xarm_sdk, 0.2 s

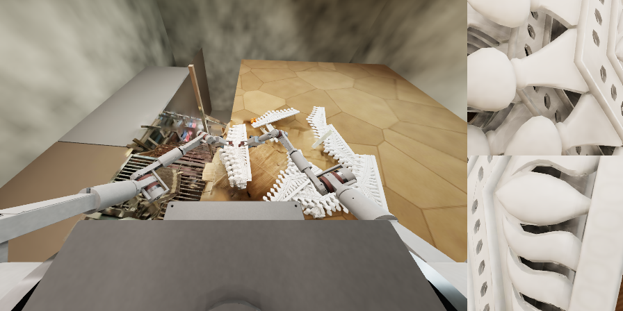R 756 -74 173, 35 50 -79, 24 -87 -44, 78. L 764 40 167, 39 -47 -79, -18 -88 44, 78. Base. Camera 114 -1 948, 58 0 -81, 0 -100 0
right.set_servo_cartesian([756.1, -73.6, 173.1, -151.0, -24.9, 2.2])
right.set_gripper_position(850)
left.set_servo_cartesian([763.5, 40.3, 167.3, 151.3, -25.1, 1.6])
left.set_gripper_position(850)
base.move(0.0, 0.0, 0.0)

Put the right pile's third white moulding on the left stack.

right.set_servo_cartesian([756.0, -71.1, 172.4, -150.6, -24.8, 1.9])
left.set_servo_cartesian([764.0, 36.7, 167.1, 150.7, -25.1, 2.2])
